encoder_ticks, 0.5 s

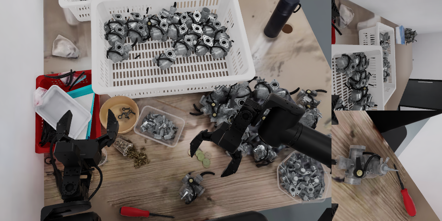R joints -30 -55 45 -118 -11 8 90, 260 -85 86, -46 48 -74, 72 69 0, 108. L joints 6 9 13 -157 13 69 -10, 481 225 259, 96 -17 -24, -18 -98 -1, 108. Camera 162 69 999, 33 -7 -94, -21 -98 0
1703,1425,2564,706,1922,2136,3071,108,2116,2151,2200,261,2200,2834,1930,108

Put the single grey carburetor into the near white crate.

1678,1416,2607,710,1915,2129,3048,108,2116,2151,2200,261,2200,2834,1930,108
